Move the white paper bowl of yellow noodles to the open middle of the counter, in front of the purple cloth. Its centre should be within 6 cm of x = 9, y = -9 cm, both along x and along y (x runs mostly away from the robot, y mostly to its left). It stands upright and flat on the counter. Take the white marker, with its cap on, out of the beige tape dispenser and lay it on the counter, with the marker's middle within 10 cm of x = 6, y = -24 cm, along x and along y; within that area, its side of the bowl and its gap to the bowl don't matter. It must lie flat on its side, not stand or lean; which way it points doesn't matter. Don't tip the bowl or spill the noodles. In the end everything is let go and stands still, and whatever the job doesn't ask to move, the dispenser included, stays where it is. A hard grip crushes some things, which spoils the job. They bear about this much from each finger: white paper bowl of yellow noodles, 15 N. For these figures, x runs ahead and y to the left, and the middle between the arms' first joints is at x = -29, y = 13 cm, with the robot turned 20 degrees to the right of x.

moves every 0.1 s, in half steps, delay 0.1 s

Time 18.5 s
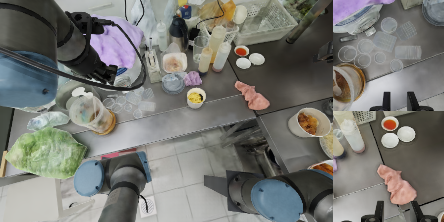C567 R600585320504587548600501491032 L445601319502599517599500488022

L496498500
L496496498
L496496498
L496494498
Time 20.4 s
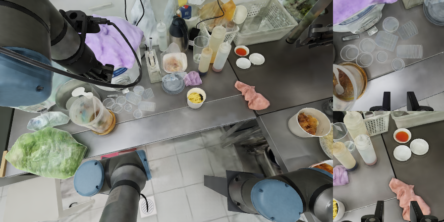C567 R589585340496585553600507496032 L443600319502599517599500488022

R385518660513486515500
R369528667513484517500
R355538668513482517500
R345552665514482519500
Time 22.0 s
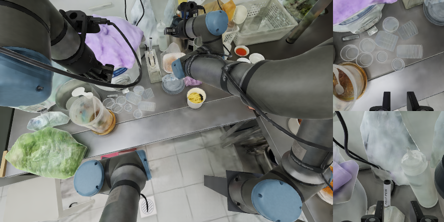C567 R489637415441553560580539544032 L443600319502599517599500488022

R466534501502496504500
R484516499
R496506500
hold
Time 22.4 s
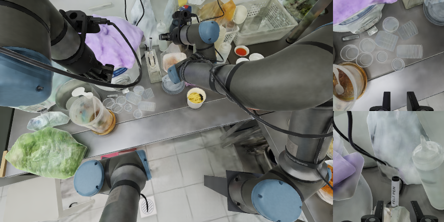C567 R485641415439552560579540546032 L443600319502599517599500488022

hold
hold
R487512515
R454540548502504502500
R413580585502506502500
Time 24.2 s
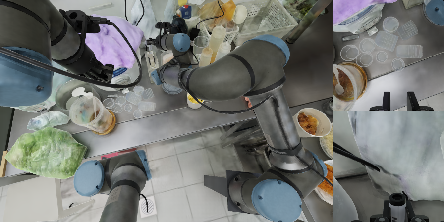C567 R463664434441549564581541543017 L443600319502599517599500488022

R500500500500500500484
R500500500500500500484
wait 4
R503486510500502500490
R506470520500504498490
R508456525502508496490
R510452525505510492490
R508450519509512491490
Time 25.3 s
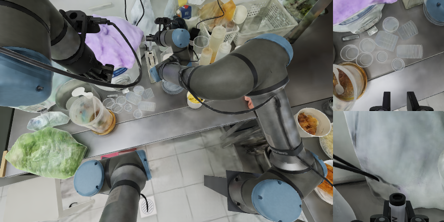C567 R464658438445550567583538540017 L443600319502599517599500488022

R505448518511510491490
R503446516513506493490
R501446514514502495490
R503448514512502495490
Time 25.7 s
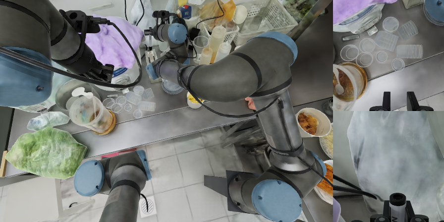C567 R465649441451548573587531538017 L443600319502599517599500488022

R505448516510504495490
R516440501506502496490
R529434486
R537428461498496496490
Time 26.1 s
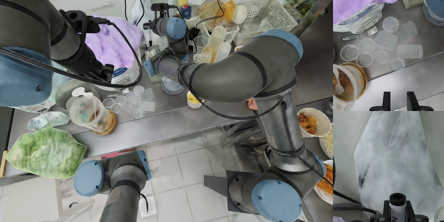C567 R467639441453546575588528539017 L443600319502599517599500488022

R536430451495492490490
R528430427491484483490
R523434414488478477490
R520438404486476473490
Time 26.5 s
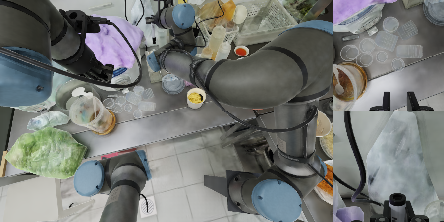C567 R473627429451554569587522544017 L443600319502599517599500488022

R516438404488474471490
R516438404488474471490
R516438404486474471490
R518438404486476471490
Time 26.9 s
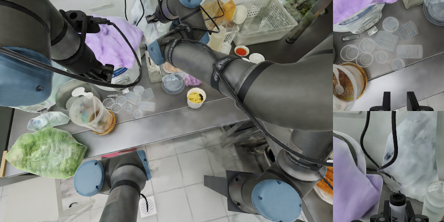C567 R476616412452568556582511556017 L443600319502599517599500488022

R518438404486476471490
R516436404488474473490
R516436404488474473490
R516436402488474473490
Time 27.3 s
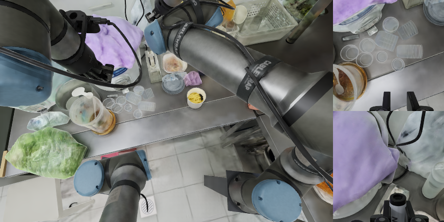C567 R480605394458580542573502568017 L443600319502599517599500488022

R518434402486476471490
R511456439491484483490
R504480474497492492490
hold
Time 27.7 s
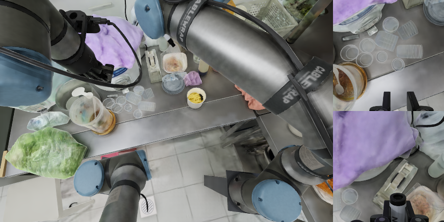C567 R482596382464587533565498576017 L443600319502599517599500488022

hold
hold
hold
R510516501500498496490
R538560501497494486490
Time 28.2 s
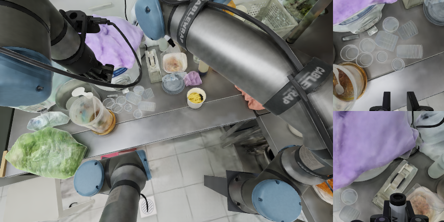C567 R482597382464587533565498576017 L443600319502599517599500488022

R582622495496486474490
R627682484491478461490
R662720465488470453490
R690732442482466449490
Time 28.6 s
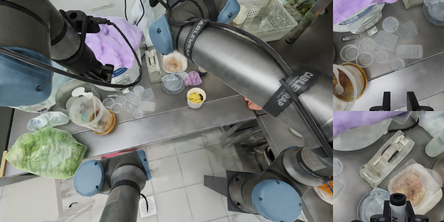C567 R501625379480595525554489584017 L443600319502599517599500488022

R631654455487476467490
R637646439483474467490
R652650417479470466490
R638634425481474469490
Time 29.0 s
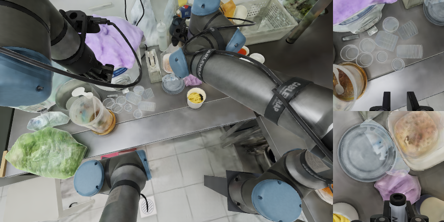C567 R529657367500599513534488593017 L443600319502599517599500488022

R626610422480476476490
R620598416480476480490
R642614394474472476490
R589568431483482485490
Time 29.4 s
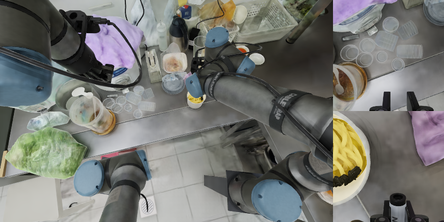C567 R553677351514599500517497598017 L443600319502599517599500488022

R540530469491492493490
R511508493
hold
hold
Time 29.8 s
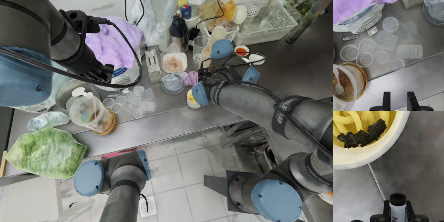C567 R557680348517598497514500599017 L443600319502599517599500488022

hold
R500518500
R500546500
R500558500
R502538498
R502512498
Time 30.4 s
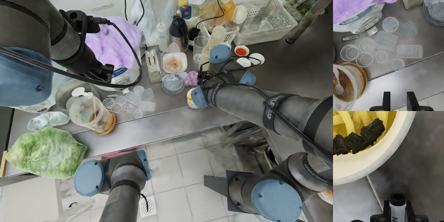C567 R557688348517598497514500599017 L443600319502599517599500488022

hold
hold
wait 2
R500498500500500500516
R500498500500500500516
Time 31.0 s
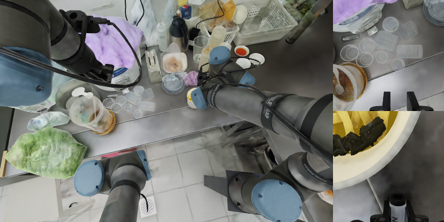C567 R558688348517598497514500599017 L443600319502599517599500488022

R500494500500500500516
R498492502500500500508
R498472502
R498454502
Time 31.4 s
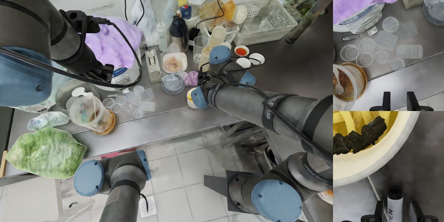C567 R558686347517598497514501599032 L443600319502599517599500488022

R500428500
R500418498
R503408488
R504406478
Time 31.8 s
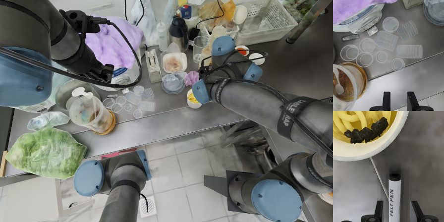C567 R558672347517598497514501599032 L443600319502599517599500488022

R507404463
R509404457
R510406451
R510406451
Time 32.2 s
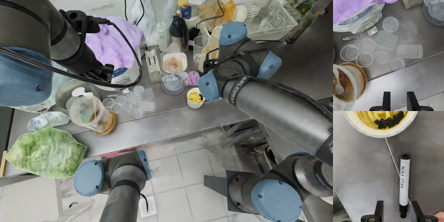C567 R560655339518598497514501599032 L443600319502599517599500488022

R504440470
R501472488
hold
hold
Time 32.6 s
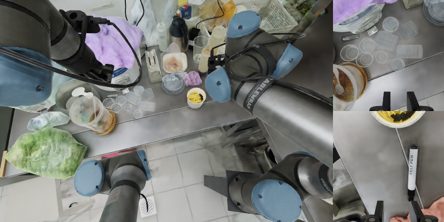C567 R561648335517598497514500599032 L443600319502599517599500488022

hold
hold
hold
hold
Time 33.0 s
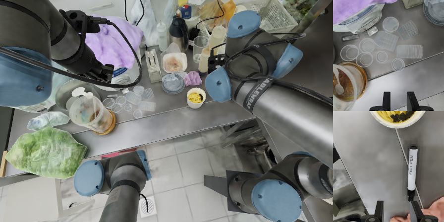C567 R561648336517598497514500599032 L443600319502599517599500488022

hold
hold
hold
hold
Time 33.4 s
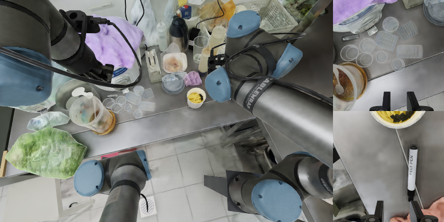C567 R561648336517598497514500599032 L443600319502599517599500488022

hold
hold
hold
hold
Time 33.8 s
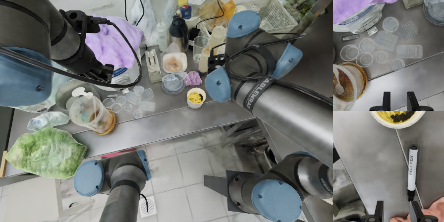C567 R561648336517598497514500599032 L443600319502599517599500488022

done
